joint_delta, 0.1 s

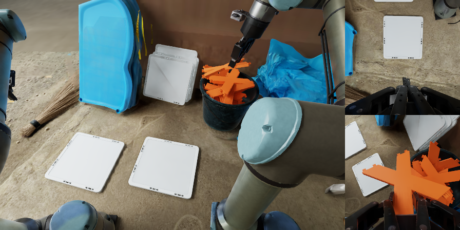R joints 80 -83 66 -69 -78 118, 531 -205 448, -2 22 -98, 80 -58 -15, 41. L joints 115 -95 87 -82 -90 -53, 349 624 389, 0 0 -100, -98 19 0, 0. Camera -126 4 853, 67 4 -74, 6 -100 0

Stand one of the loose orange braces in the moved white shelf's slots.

R546495460551455606485 L500500500500500500499
